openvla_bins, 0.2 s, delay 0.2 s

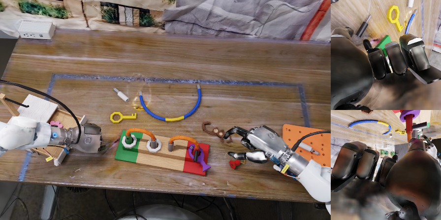R 203 114 1029, -80 21 57, 20 98 -7, 40, tips -3 -138 245, -3 -189 246, 9 -146 145, 33 -145 138, 48 -147 128. L -258 123 1163, -6 3 100, 99 -11 7, 26, tips -36 151 231, -35 185 230, -13 155 133, 7 158 128, 24 168 121. Camera 1105, 0 -52 -86

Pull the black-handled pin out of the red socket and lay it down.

120 130 127 141 140 106 105 128 128 128 128 128 128 128 128 128 128 128 128 128 128 128 128 127 128 128 128 128 78 128 128 128 128 128 128 128 128 128 128 128 128 128 128 128
